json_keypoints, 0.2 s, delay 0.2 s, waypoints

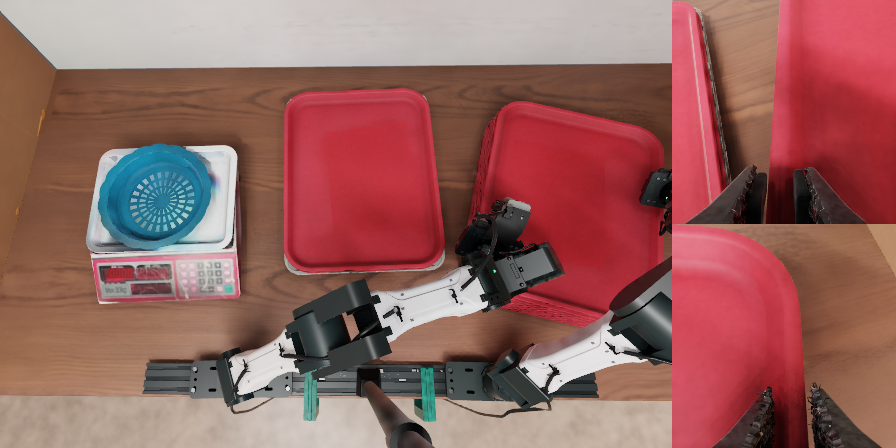R 392 -594 121, 66 -31 -68, -28 -95 16, 14. L 298 -222 131, 81 -14 -56, -28 -95 -17, 13. Camera 32 45 916, 31 2 -95, 1 -100 -2
{"right": {"points": [312.7, -556.6, 202.3, 397.0, -577.5, 117.7, 387.6, -609.9, 123.3]}, "left": {"points": [200.2, -205.8, 198.8, 293.5, -237.7, 128.5, 302.5, -206.9, 133.9]}}

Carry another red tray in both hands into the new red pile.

{"right": {"points": [312.1, -558.0, 205.9, 397.5, -584.3, 125.2, 392.4, -603.4, 128.5]}, "left": {"points": [195.1, -210.4, 186.3, 293.3, -233.1, 120.4, 298.2, -214.0, 124.0]}}
